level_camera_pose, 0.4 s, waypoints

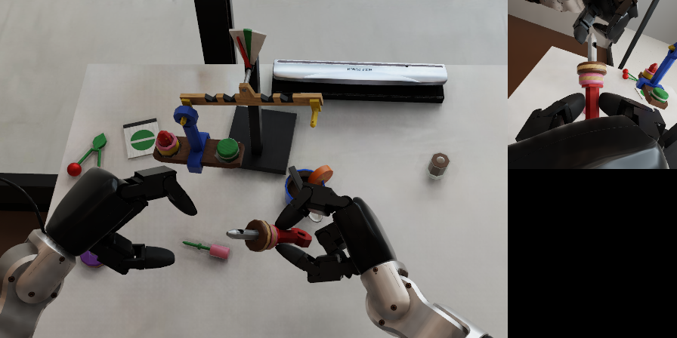R 10 611 263, -96 26 7, -1 -32 95, 14, tips -12 67 124, -12 90 121, -48 37 56. L -103 567 252, 85 49 -18, 46 -55 70, 45, tips 25 58 123, 28 112 129, 51 42 48. Camera 708, -3 87 50, 100 4 0
R502653316404526507499468595014t500500500i500500500m500500500 L474642313585549482546445570045t500500500i500500500m500500500

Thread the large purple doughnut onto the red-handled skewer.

R503653316404526507499468595000 L460648315575562479555458572052t500501500i500499500
